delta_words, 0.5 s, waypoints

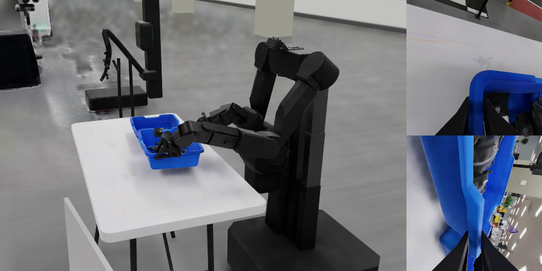R -55 677 1910, -91 41 -3, -41 -91 -11, 15. L -179 673 1618, -76 64 12, -21 -42 89, 17. Camera 791, 0 34 94, 100 0 0

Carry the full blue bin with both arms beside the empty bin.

R right 2 down 37 tipaway 1 ccw 1 tipright 1 close 15 L right 10 down 48 near 3 tipright 3 close 17
